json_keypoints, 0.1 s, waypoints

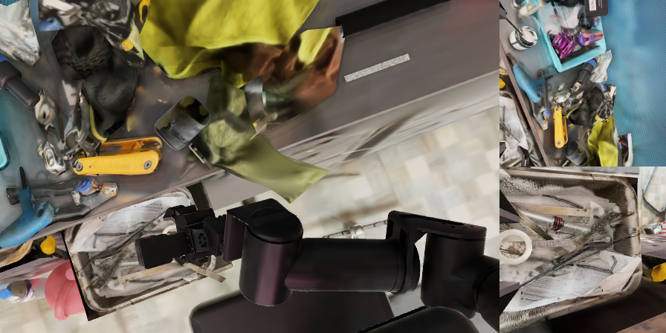R 305 166 -96, 19 49 -85, 98 -12 15, 60. L 255 437 250, 76 -29 -58, -37 -93 -2, 107. Camera 229 47 899, 15 -5 -99, -34 -94 0
{"right": {"points": [282.1, 107.7, 5.8, 265.7, 171.2, -102.4, 344.3, 161.4, -90.4]}, "left": {"points": [164.2, 471.9, 320.1, 231.6, 378.0, 249.0, 279.0, 495.4, 251.8]}}

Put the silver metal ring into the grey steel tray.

{"right": {"points": [270.1, 75.6, 100.3, 254.4, 143.9, -5.2, 333.3, 132.0, 6.2]}}
